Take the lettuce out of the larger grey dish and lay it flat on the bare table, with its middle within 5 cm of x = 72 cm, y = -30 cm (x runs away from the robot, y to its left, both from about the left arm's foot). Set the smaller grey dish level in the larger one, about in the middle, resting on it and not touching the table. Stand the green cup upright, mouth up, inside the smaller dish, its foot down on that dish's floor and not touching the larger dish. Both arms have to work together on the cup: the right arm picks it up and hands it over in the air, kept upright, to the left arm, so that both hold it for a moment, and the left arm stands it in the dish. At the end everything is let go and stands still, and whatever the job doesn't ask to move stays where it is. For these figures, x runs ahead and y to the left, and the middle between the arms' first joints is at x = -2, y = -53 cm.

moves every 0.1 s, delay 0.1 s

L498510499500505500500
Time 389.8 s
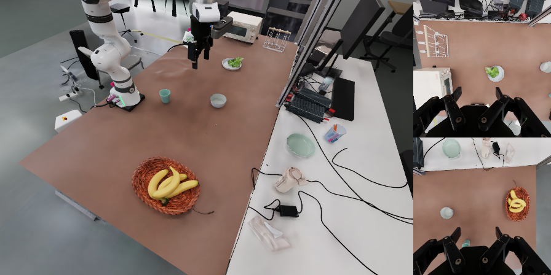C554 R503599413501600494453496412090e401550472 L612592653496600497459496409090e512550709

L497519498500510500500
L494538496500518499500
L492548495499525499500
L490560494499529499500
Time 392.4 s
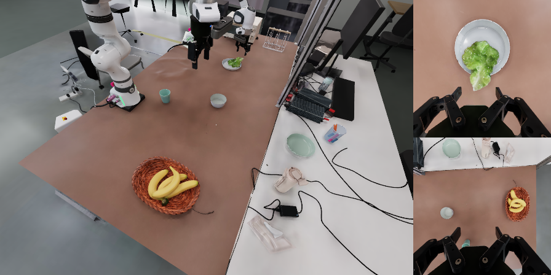C554 R503599413501600494453496412090e401550472 L595699642498600502431497572090e527557698

L500532498
L501534499
L501528500
L501521499
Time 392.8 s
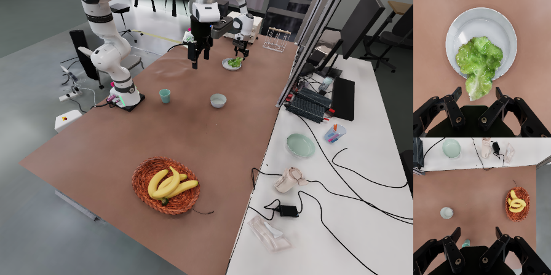C554 R503599413501600494453496412090e401550472 L595712642498600502431497572090e533562694

L501510499
L501504500
L501499501500500499460
L501498500500500499460
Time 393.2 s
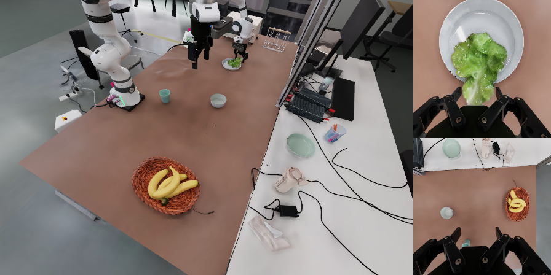C554 R503599413501600494453496412090e401550472 L595716642498600502431497572088e536565692

L500498500500500499460
L500499501500500500460
L500500502500499500460
L500500502500499500460
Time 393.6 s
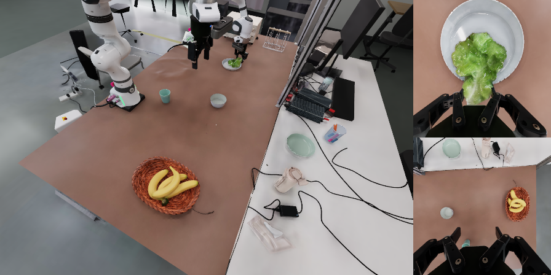C554 R503599413501600494453496412090e401550472 L595716641499600502431498572065e535564692

L499500501500500500460
L499500501500500500460
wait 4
L500489500
L500478500
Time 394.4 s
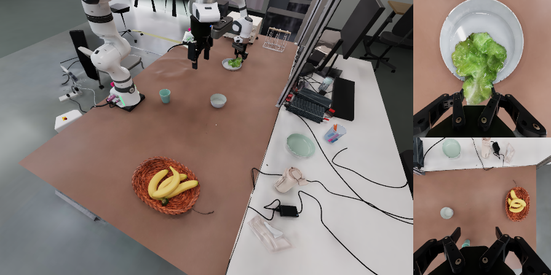C554 R503599413501600494453496412090e401550472 L595715642499600502431498572065e535564693

L509469486500493500490
L517470473500486500490
L527484458500481500490
L531495453500477501490
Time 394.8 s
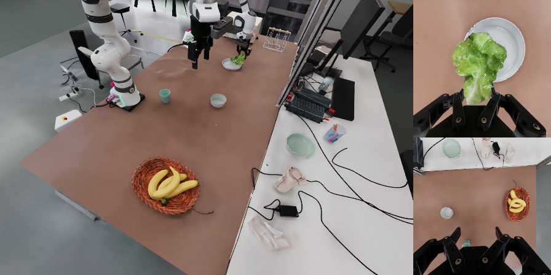C554 R503599413501600494453496412090e401550472 L599704635499600501421499561065e532562693

L535502451500475501490
L534500451501475501490
L534498451501476500490
L534500451501476500490
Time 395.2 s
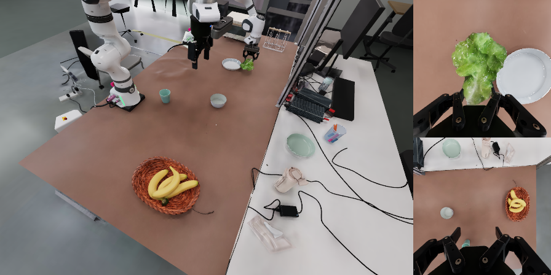C554 R503599413501600494453496412090e401550472 L612704615498600500404498528065e539573682

L532506456501478500490
L529509460501480500490
L519512473500486500490
L512515486500493500490
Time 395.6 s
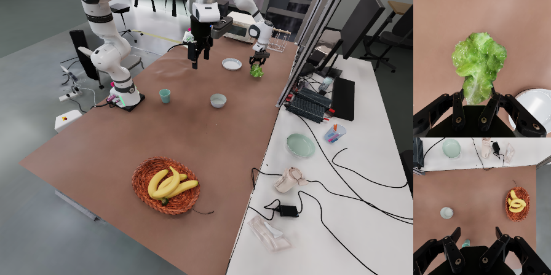C554 R503599413501600494453496412090e401550472 L624707597498600500400498498065e545588672

L505509497
L504501498
L502496499
L501498500
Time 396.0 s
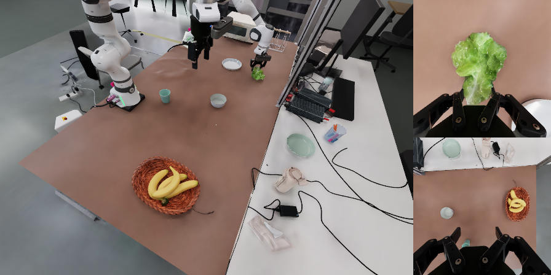C554 R503599413501600494453496412090e401550472 L626711595498600500400498494065e546594669

hold
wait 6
L501510500
L501519500
L501520499
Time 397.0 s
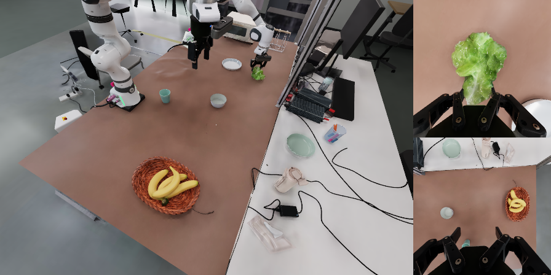C554 R503599413501600494453496412090e401550472 L626712595498600500400498493065e547594669

L501512499
L501502499500500500525
L501500500500500500525
L500501500500500500525
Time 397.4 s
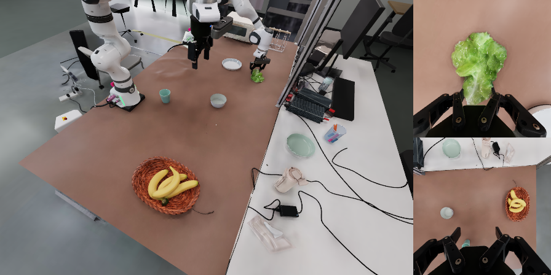C554 R503599413501600494453496412090e401550472 L626717595498600500400498493069e548598668

L500500500500500500517
L500500500500500500507
hold
hold
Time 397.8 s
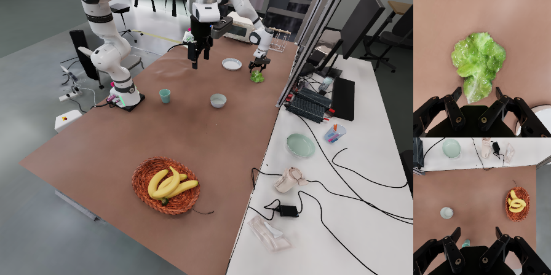C554 R503599413501600494453496412090e401550472 L626717595498600500400498493090e548597669

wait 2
L500488500
L500476500
L489462491499498500500
L479460482497495500500
L465475468494492499460
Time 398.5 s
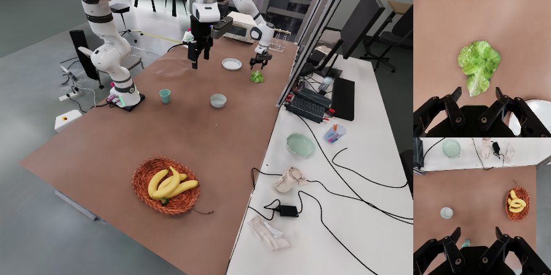C554 R503599413501600494453496412090e401550472 L624706592498600498400498491090e545592669

L459489461493490499460
L456500457492490499460
L457498457492489499462
L458496458492489499472
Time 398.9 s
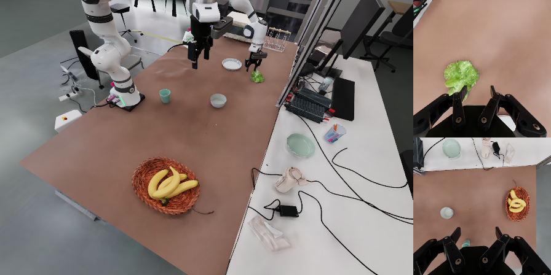C554 R503599413501600494453496412090e401550472 L607701574500599488403497477060e537586667

L458497459492489498482
L458498458492489498492
L458498458492489499500
L459497458492489499500
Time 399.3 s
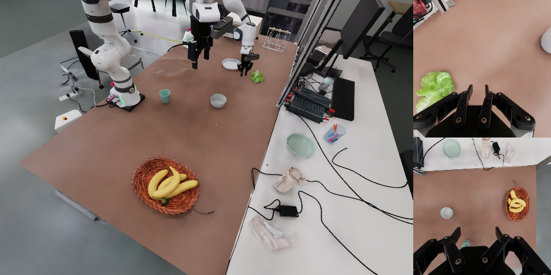C554 R503599413501600494453496412090e401550472 L588699555505597477408495461037e529584662

L460498458492489498500
L460499458492489498500
L461498457492489498500
L462497457492489498500
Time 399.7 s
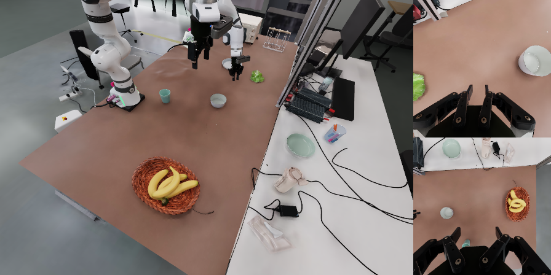C554 R503599413501600494453496412090e401550472 L570698537511593466415491448037e519587655

L462498456492489498500
L461498457492489498500
L463498457493489498500
L470497464494491498500
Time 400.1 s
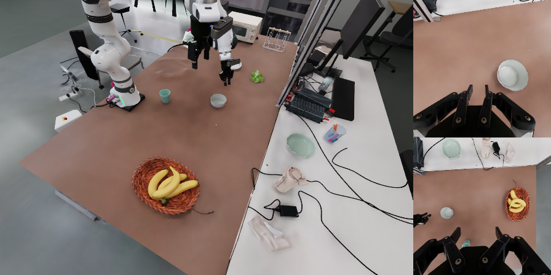C554 R503599413501600494453496412090e401550472 L552697518518589458425485436037e508593647

L476497470495493498500
L488498482497495499500
L493499489498497499500
L500499495
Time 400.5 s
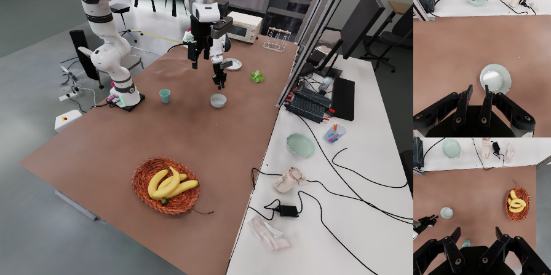C554 R503599413501600494453496412090e401550472 L542697507523586454430482431037e500601643

L501499498
hold
hold
hold
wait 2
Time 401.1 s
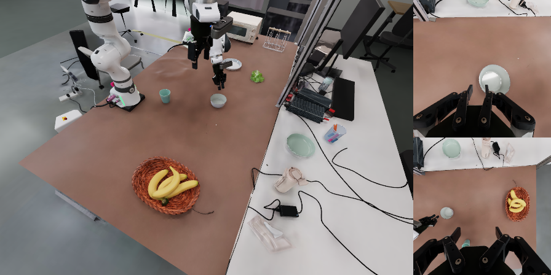C554 R503599413501600494453496412090e401550472 L542697506524585454431481430037e499602643

hold
hold
L504509495
L506517490
L509527485
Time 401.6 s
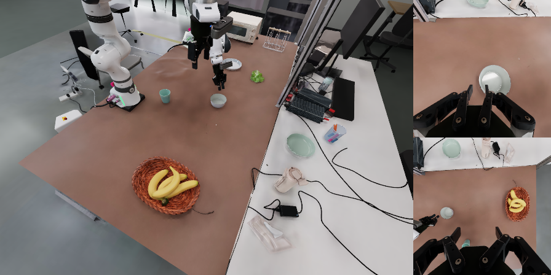C554 R503599413501600494453496412090e401550472 L543699505524585454431482430037e500605642

L509528483
L508522485
L506517488
L502507493
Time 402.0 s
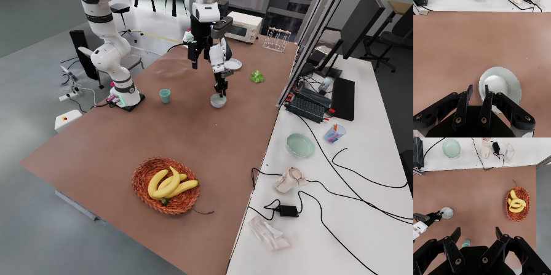C554 R503599413501600494453496412090e401550472 L547710500525585453431482430037e503620639

L500503496
L500499499500499501464
L500499500500499501464
L501500501500500500468
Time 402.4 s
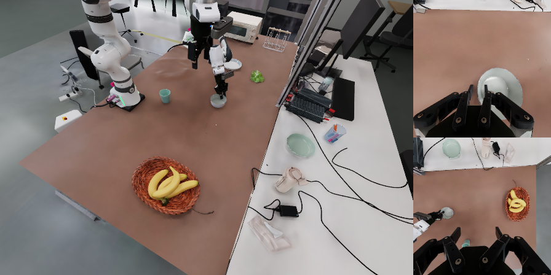C554 R503599413501600494453496412090e401550472 L547711498525585453431482430028e505625639

L501500501501500500478
L500500500501500500489
L500500500500500500494
L500500500500500500494
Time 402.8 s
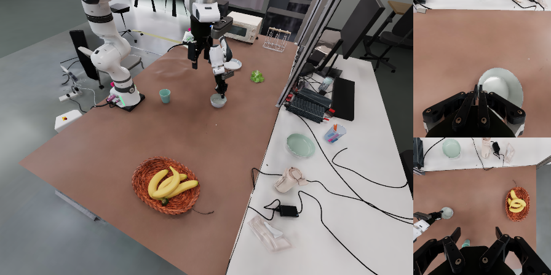C554 R503599413501600494453496412090e401550472 L547711498525585454431482430007e505625639

L500500500500500500494
hold
hold
hold
